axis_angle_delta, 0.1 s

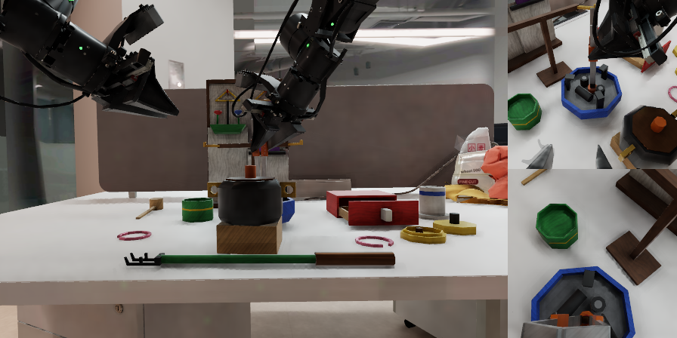R 525 -11 142, 49 51 -71, 72 -69 0, 27. L 407 123 189, 66 -63 -42, -69 -72 0, 28. Camera -32 -14 118, 100 3 -3, 3 -100 -2

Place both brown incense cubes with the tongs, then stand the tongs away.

right position: 0.0 0.0 -0.4; rotation: -0.18 -0.86 0.48 0.3; gripper: 1.6
left position: 0.0 0.0 0.0; gripper: 2.8
